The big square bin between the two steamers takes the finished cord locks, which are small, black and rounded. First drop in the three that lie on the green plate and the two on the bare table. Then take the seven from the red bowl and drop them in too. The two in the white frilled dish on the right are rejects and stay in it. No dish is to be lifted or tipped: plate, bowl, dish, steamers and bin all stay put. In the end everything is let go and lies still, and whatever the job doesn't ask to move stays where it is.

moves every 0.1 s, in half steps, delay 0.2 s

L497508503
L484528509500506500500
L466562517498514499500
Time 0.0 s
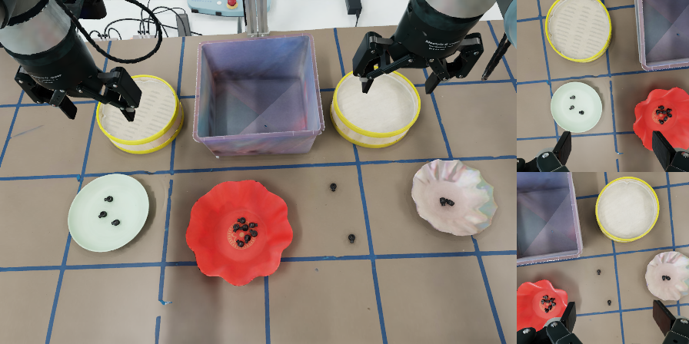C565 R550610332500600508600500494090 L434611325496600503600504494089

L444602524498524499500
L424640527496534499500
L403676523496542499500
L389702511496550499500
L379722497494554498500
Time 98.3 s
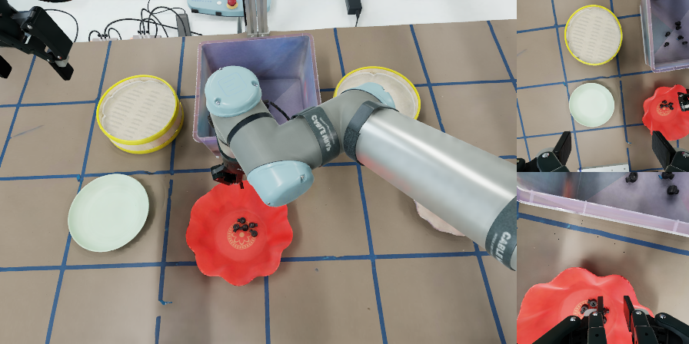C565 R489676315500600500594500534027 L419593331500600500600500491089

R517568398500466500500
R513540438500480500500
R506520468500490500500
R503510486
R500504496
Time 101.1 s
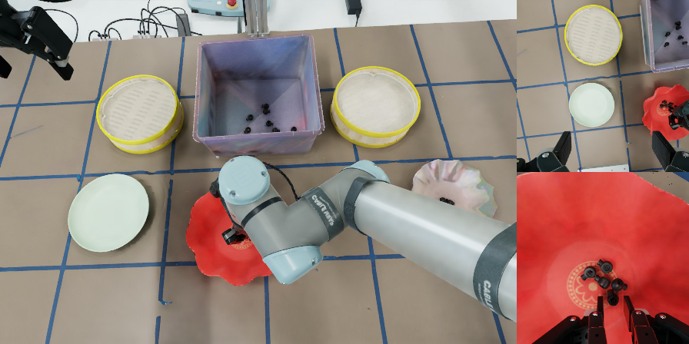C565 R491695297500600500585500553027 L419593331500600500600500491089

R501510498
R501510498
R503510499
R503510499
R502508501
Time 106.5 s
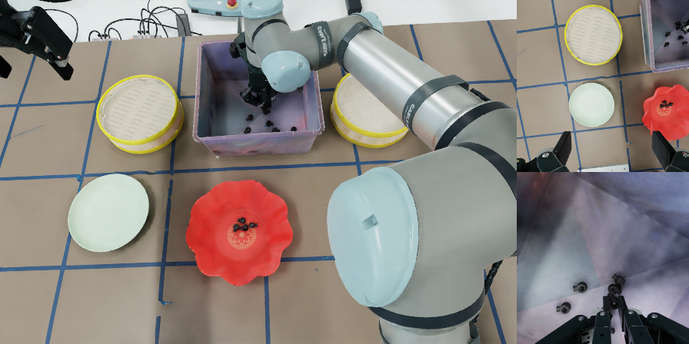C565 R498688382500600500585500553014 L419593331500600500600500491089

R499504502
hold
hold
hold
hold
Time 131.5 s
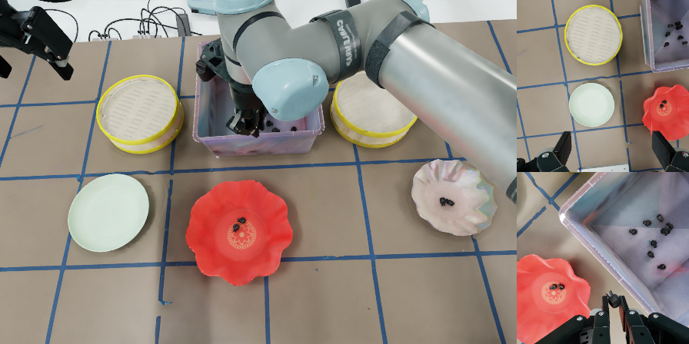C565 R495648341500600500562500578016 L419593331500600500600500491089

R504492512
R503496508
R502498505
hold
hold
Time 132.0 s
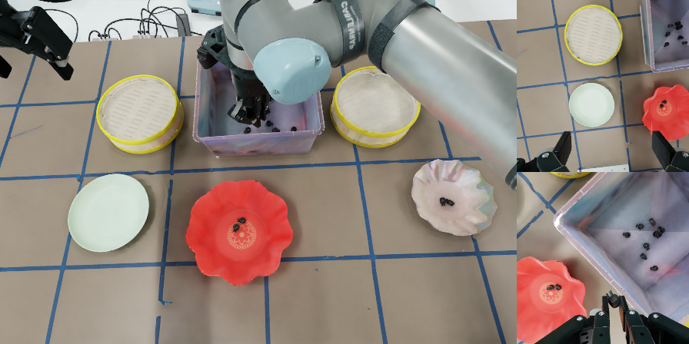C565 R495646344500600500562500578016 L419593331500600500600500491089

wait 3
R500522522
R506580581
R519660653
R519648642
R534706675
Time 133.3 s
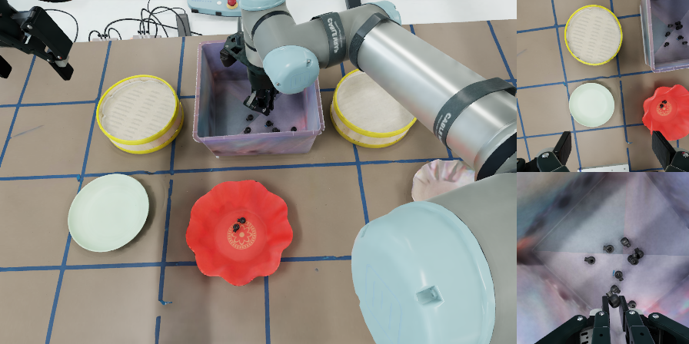C565 R501678372500600500562500578016 L419593331500600500600500491089

R512548530
R507524515
R502510505
hold
R497492497
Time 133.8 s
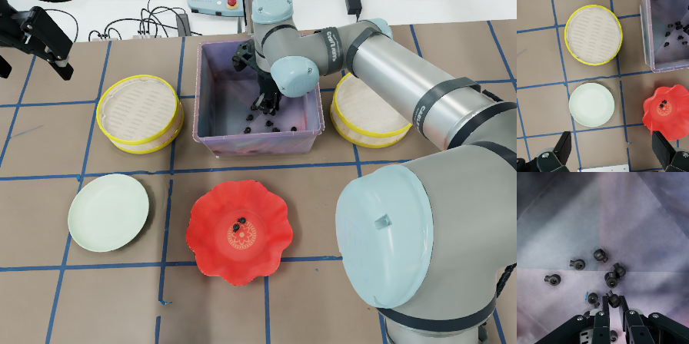C565 R503690380500600500562500578016 L419593331500600500600500491089

R498490495
R498490495
R498490495
R498490495
R499496497
R499498497
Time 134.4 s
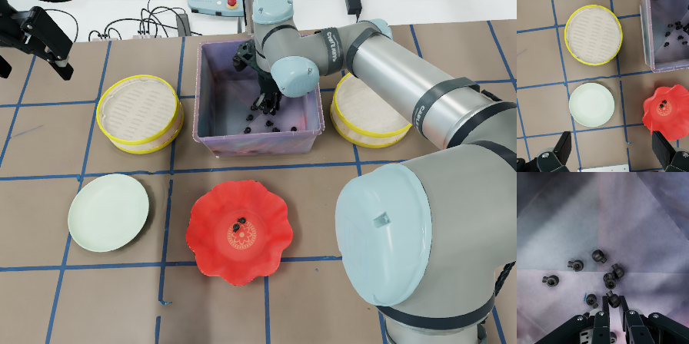C565 R503689380500600500562500578016 L419593331500600500600500491089

hold
hold
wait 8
R502502501500500500516
R502500501500500500516
R501484498500504500516
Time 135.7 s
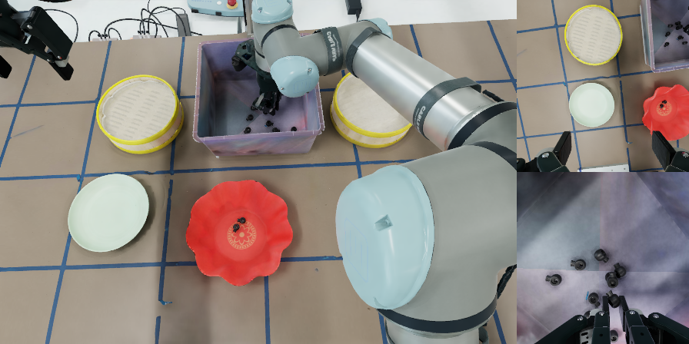C565 R503689379500600500562500578016 L419593331500600500600500491089

R500472496500510500516
R492432476500522500515
R487392456502532501500
R477366431502540501500
R471354408502544501500
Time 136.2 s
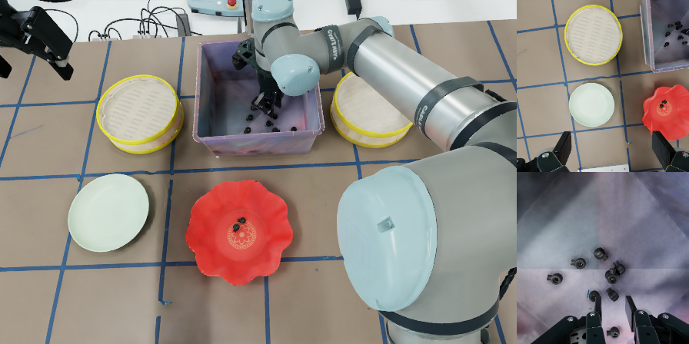C565 R503685378500600500566500575032 L419593331500600500600500491089

R476386422500536500500
R474388411500536500500
R471390401500538500500
R466384387500540500500
R462376374500544500500
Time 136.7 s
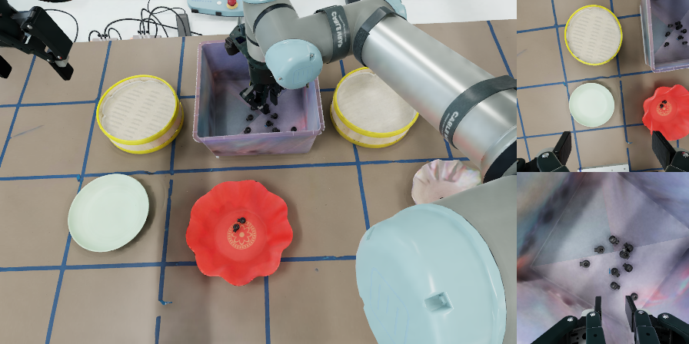C565 R499666366500600500580500560032 L419593331500600500600500491089

R469404401500534500500
R474416411500536500500
R477428421500538500500
R482442435500530500500
R486454448500522500500
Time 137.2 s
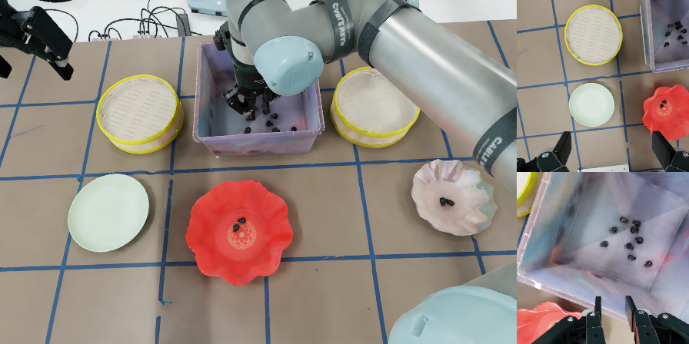C565 R494651350500600500591500541032 L419593331500600500600500491089

R490468464499512502500
R494480476
R497488486
R497492490
R498494495
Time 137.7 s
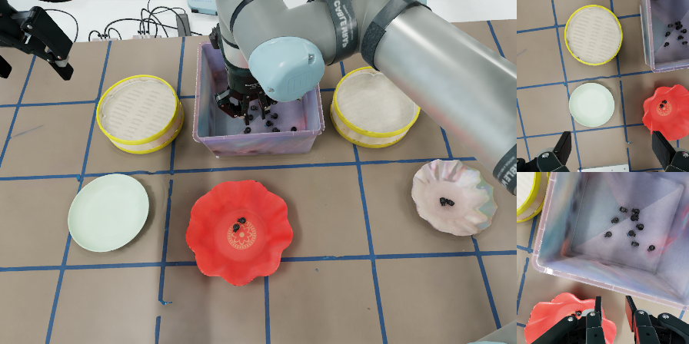C565 R493646345500600500594500534032 L419593331500600500600500491089

R498494495
R500496496
R499496497
hold
hold
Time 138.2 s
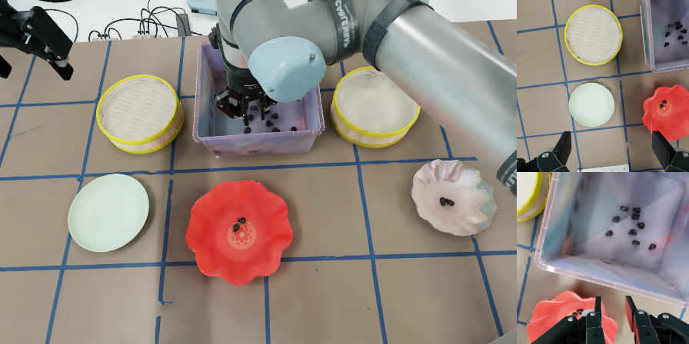C565 R493646344500600500594500534032 L419593331500600500600500491089

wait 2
R498506499501502498500
R493518491501508498500
R483536478501518498500
R474560460500528500500
R464582443500540500500
R458600424500550500500
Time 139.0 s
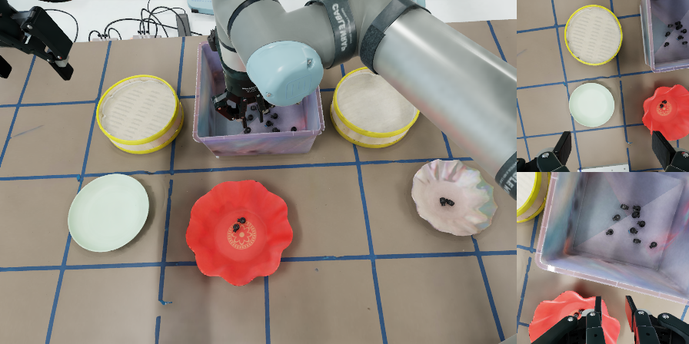C565 R491648343500600500595500530032 L419593331500600500600500491089

R454614408500560500500
R453624392500566500500
R455630380500570500500
R461630372500572500500
R467626368500570500500
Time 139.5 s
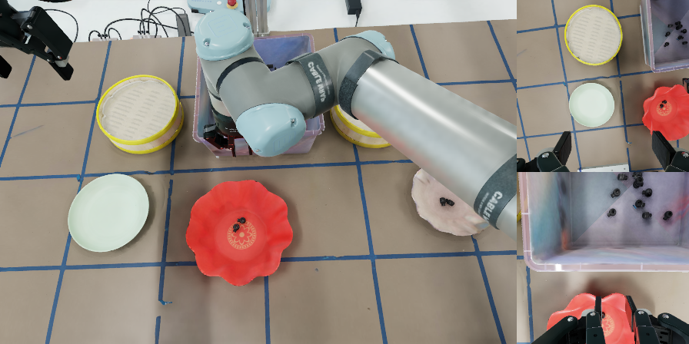C565 R485664330500600500600500501032 L419593331500600500600500491089

R475618369502568501500
R481606375502562501500
R489592389500556500500
R495574406500546500500
R498554431500534500500
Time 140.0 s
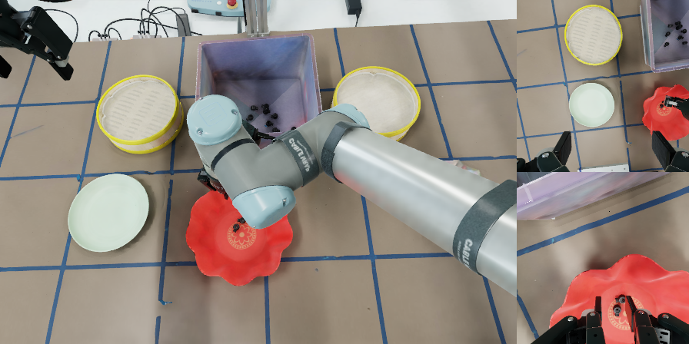C565 R480682310500600500594500466032 L419593331500600500600500491089

R500534455500522500500
R499520474500512500500
R501510487500506500500
R500504494
hold
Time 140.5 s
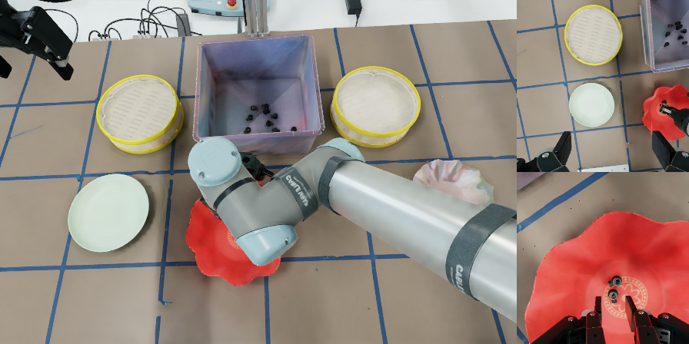C565 R480688302500600500588500453032 L419593331500600500600500491089

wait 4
R500508500
R501514498
R501514498
R501518498
R501520498
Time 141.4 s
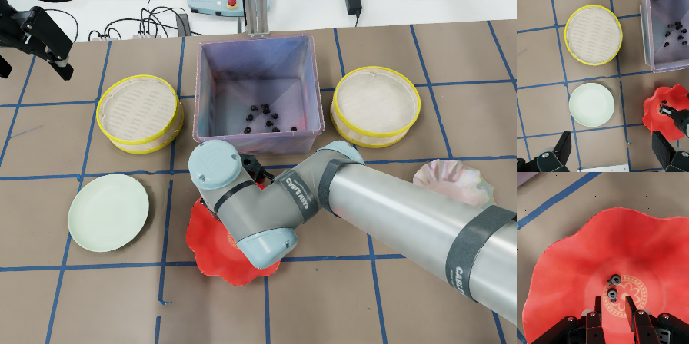C565 R480689302500600500588500453032 L419593331500600500600500491089

R501522498
R501522498
R501520498
R500518500
R500516500
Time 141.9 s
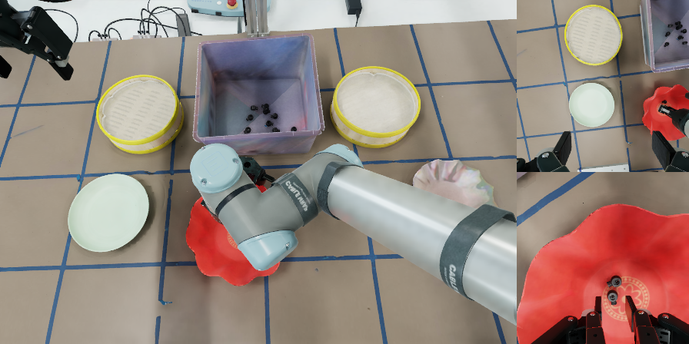C565 R480692301500600500588500453032 L419593331500600500600500491089

R500516500
R500514500
R501514498
R501514498
R501512498
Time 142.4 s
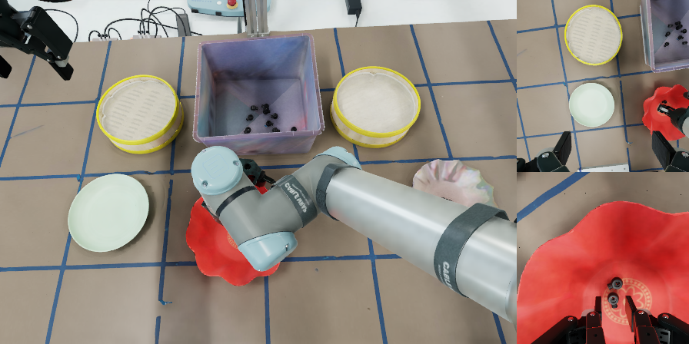C565 R480693301500600500588500453032 L419593331500600500600500491089

R501512498
R500512500
R500512500
R502512501
R502512501
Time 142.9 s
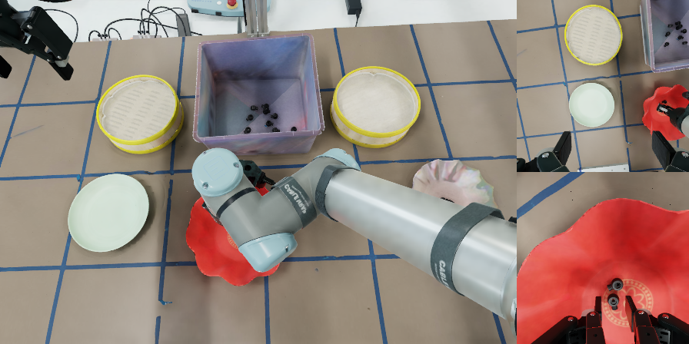C565 R480695301500600500588500453032 L419593331500600500600500491089

R503512499
R503512499
R502512501
R500510500
R500508500
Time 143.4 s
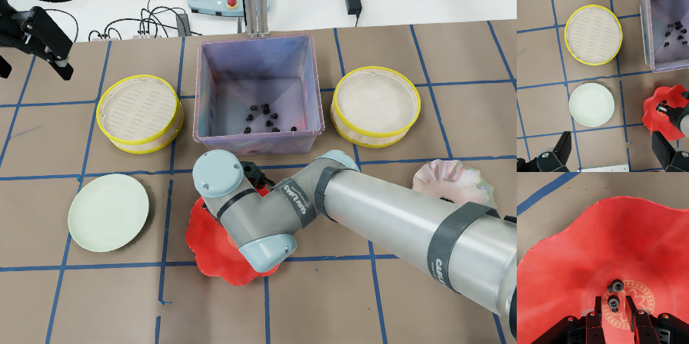C565 R480696301500600500588500453032 L419593331500600500600500491089

R500506500
R502504501
hold
hold
hold
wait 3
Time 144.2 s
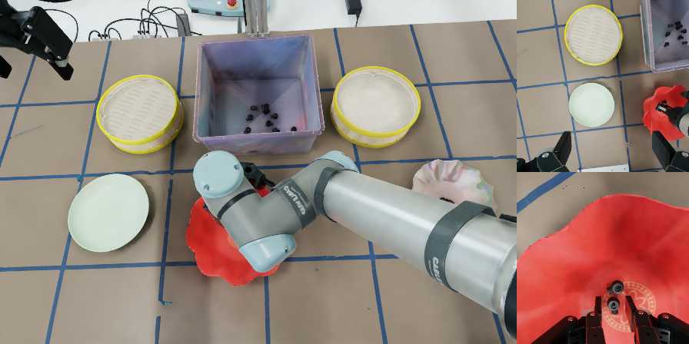C565 R480697301500600500588500453032 L419593331500600500600500491089

hold
R498498499500500500469
R498498499500500500469
R498498499500500500469
hold
R499486502500500500477
R500472504500500500487
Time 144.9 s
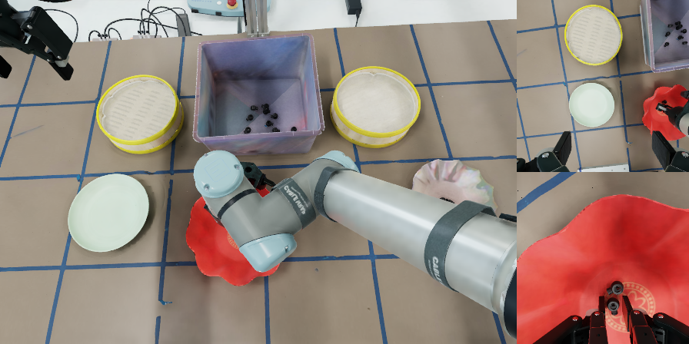C565 R480697301500600500588500453014 L419593331500600500600500491089

R506436524500500500487
R513404544502500501487
R519382567
R526370585
R529366599
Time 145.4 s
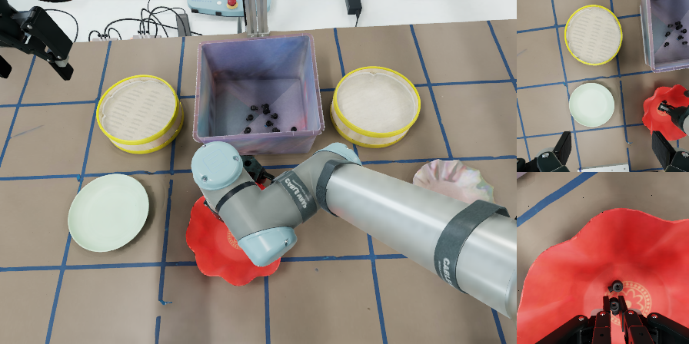C565 R481687306500600500588500453014 L419593331500600500600500491089

R532368606
R534370613
R534372618
R536376620
R537376623
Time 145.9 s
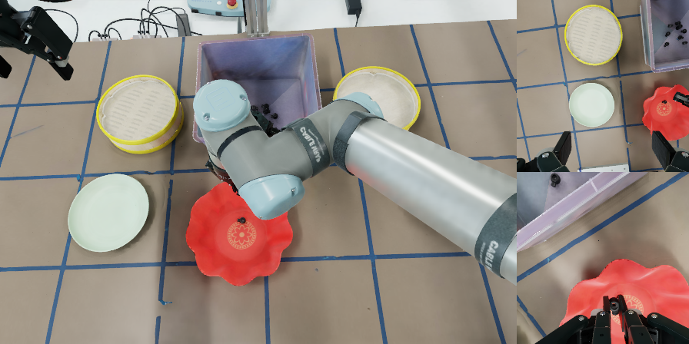C565 R485670320500600500588500453014 L419593331500600500600500491089

R539380624
R538384626
R535398612
R531412599
R523436575
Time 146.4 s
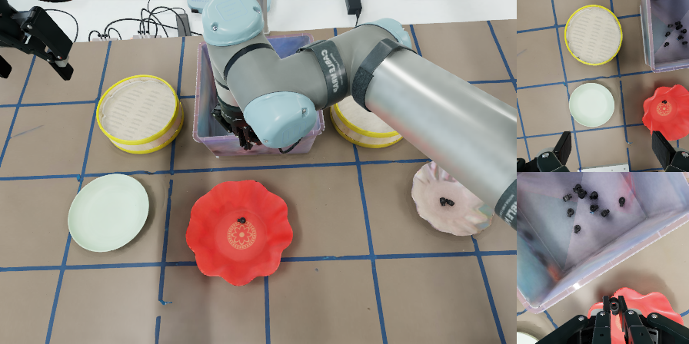C565 R490651339500600501588500453014 L419593331500600500600500491089

R518454554
R511472534
R507484520
R505492510
R502498505
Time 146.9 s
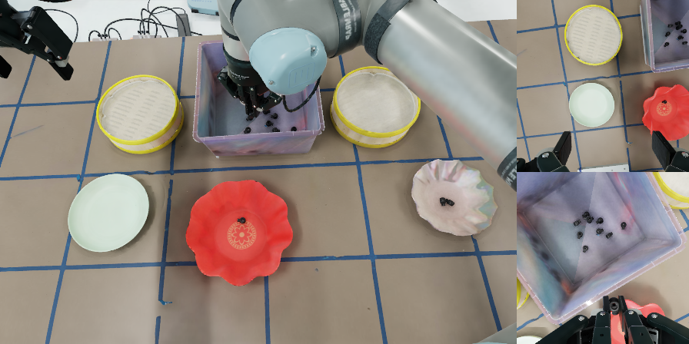C565 R493643348500600501588500453014 L419593331500600500600500491089

hold
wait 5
R501526515
R506594552
R516680594
R529758622
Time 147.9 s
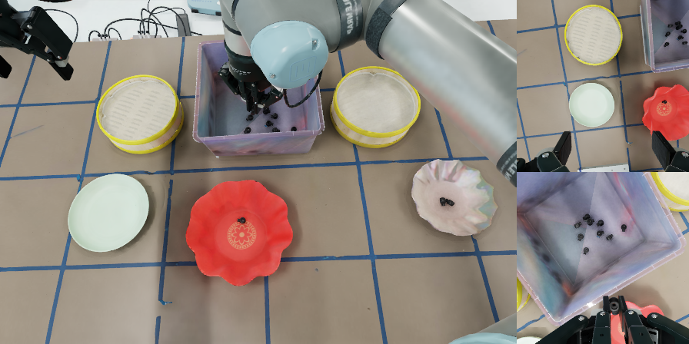C565 R493644350500600500588500453014 L419593331500600500600500491089

R526724602
R533736594
R531696570
R525644548
R517594528
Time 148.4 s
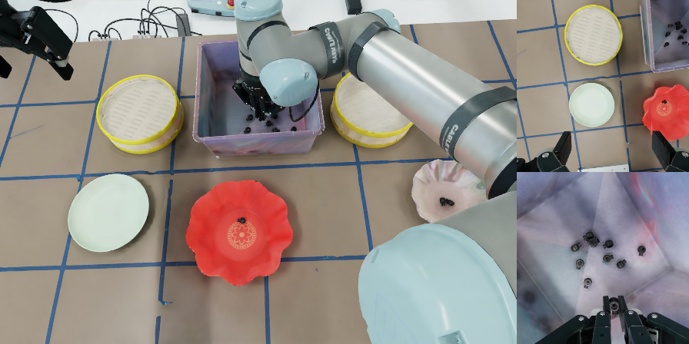C565 R497677365500600500588500453014 L419593331500600500600500491089

R510552514
R506526507
R504512501
R502506501
hold
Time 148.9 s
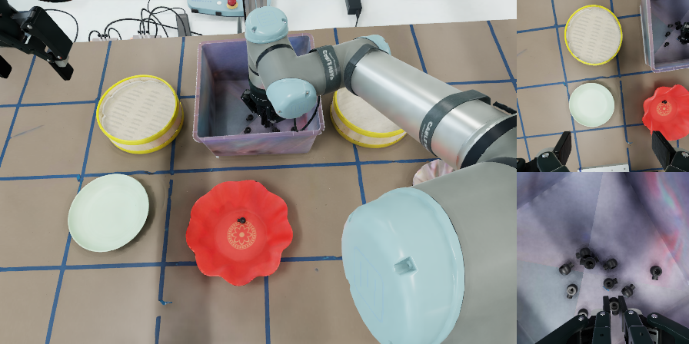C565 R499689369500600500588500453014 L419593331500600500600500491089

hold
hold
hold
hold
R500498500500500500518
R500496500500500500518
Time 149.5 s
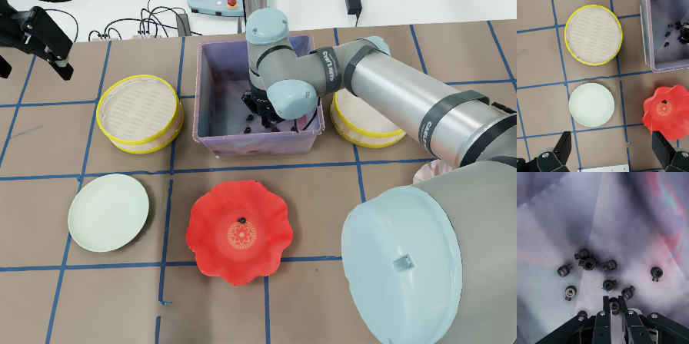C565 R499689369500600500588500453014 L419593331500600500600500491089

R499482497500504500518
R499466497500508500518
R497418490500516500516
R494374483500522500500
R489344466500528500500
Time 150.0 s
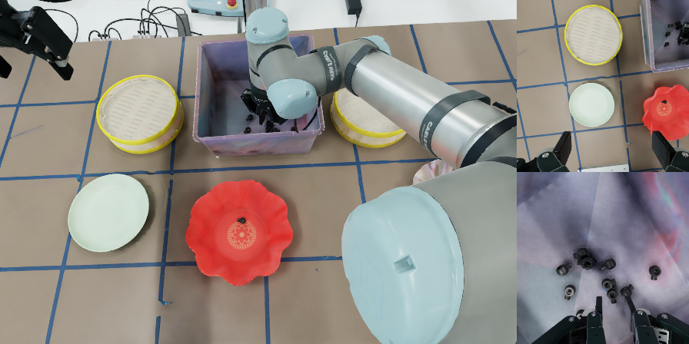C565 R499687368500600500587500451032 L419593331500600500600500491089

R485324449500530500500
R487360456502524501500
R484362440502524501500
R481362426502526501500
R476358405502528501500
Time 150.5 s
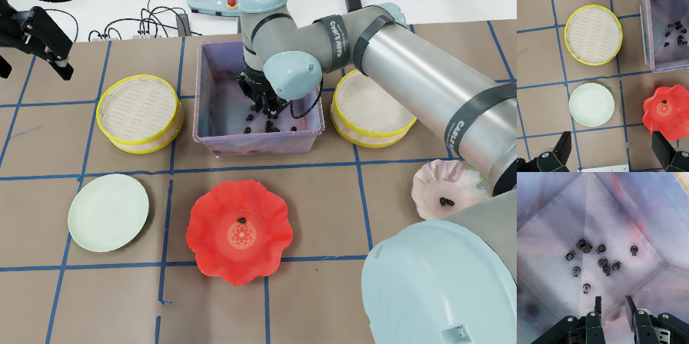C565 R497664362500600500579500439032 L419593331500600500600500491089

R472354387500530500500
R479388409500524500500
R476392399500524500500
R473394389500526500500
R473402389501528498500
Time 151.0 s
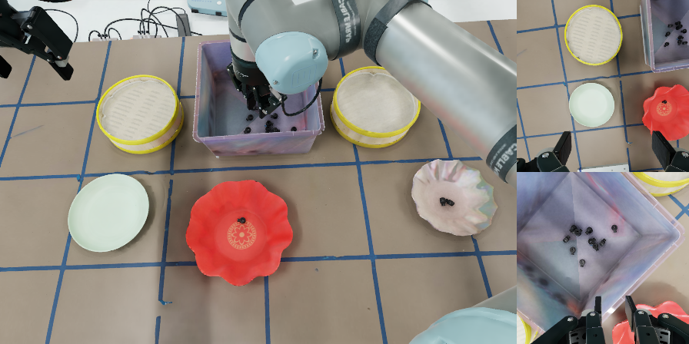C565 R494644347500600500570500428032 L419593331500600500600500491089

R475410392501532498500
R479430413500524500500
R486448435500518500500
R490468458500510500500
R495480474
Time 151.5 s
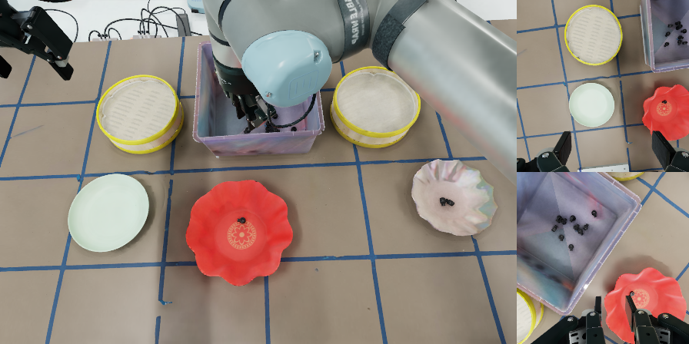C565 R490633334500600500560500420032 L419593331500600500600500491089

R497488486
R498494493
R500496496
hold
hold
